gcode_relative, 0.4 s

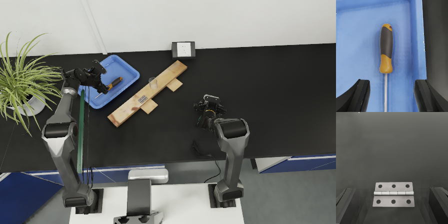R 462 -299 28, 84 -21 -50, -25 -97 0, 66. L 545 262 129, 48 -23 -85, -71 -67 -22, 46. Camera -83 -50 968, 47 -2 -88, -4 -100 0

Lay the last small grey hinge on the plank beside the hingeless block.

T1 G91 G1 X8.7 Y-3.1 Z-15.6 A0.2 B-0.1 C0.0 S66.8
T2 G91 G1 X0.0 Y0.0 Z0.0 A0.0 B0.0 C0.0 S46.3
